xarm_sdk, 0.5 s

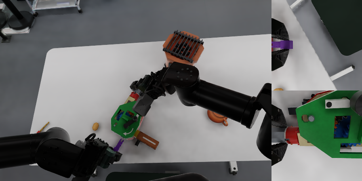R 531 73 27, 25 43 -87, 43 75 50, 33. L 270 157 38, 21 -13 -97, 50 87 -1, 20. Camera 155 -3 854, 42 9 -90, 3 -100 -9
right.set_servo_cartesian([531.4, 72.9, 27.1, 150.0, 0.1, 150.3])
right.set_gripper_position(294)
left.set_servo_cartesian([269.7, 156.7, 37.5, -179.7, 14.5, 150.4])
left.set_gripper_position(177)

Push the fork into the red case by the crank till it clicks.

right.set_gripper_position(0)
left.set_servo_cartesian([284.8, 150.4, 38.7, -180.0, 14.7, 150.3])
left.set_gripper_position(0)
